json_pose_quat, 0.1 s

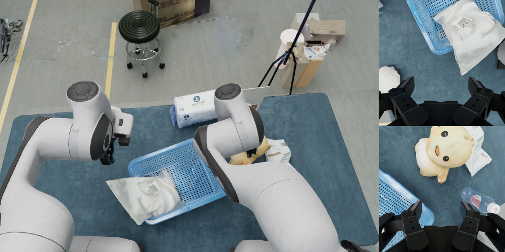R 359 -171 244, -11 -25 -96, -32 -91 28, 60. L 329 254 305, -1 2 -100, -100 2 1, 85. Camera -11 4 1142, 46 1 -89, 4 -100 1
{"right": {"position": [0.359, -0.171, 0.244], "rotation": [0.136, 0.975, -0.170, -0.035], "gripper": 0.060}, "left": {"position": [0.329, 0.254, 0.305], "rotation": [0.004, -0.700, 0.714, 0.009], "gripper": 0.085}}

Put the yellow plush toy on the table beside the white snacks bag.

{"done": true}
